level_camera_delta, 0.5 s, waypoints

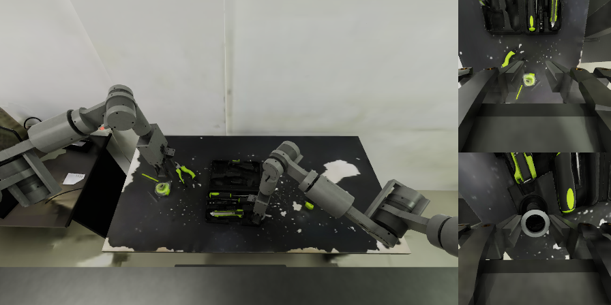R 115 858 321, -1 100 0, 39 0 92, 45. L -218 690 423, 14 99 -1, -7 0 -100, 36. Base. Camera 919, 0 81 59, 100 0 0

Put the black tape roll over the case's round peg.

R498503498500500500455 L500500500500500500501 B500500501
